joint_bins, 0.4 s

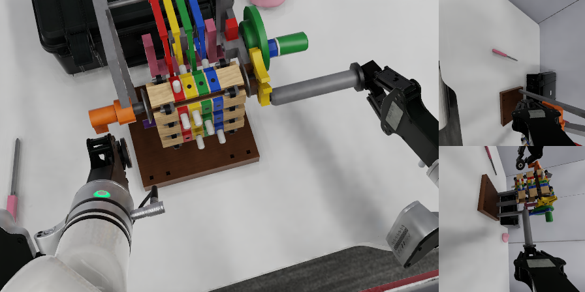R joints -4 102 -155 -64 -116 53 69, 372 -198 168, 95 27 -17, 17 0 99, 17. L joints -15 -111 135 117 8 -81 213, 352 127 174, 62 -8 -78, 78 1 62, 19. Camera 110 69 822, 32 -9 -94, -27 -96 0

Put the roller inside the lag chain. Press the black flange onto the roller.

128 130 128 126 129 126 124 11 127 129 128 128 127 127 127 21
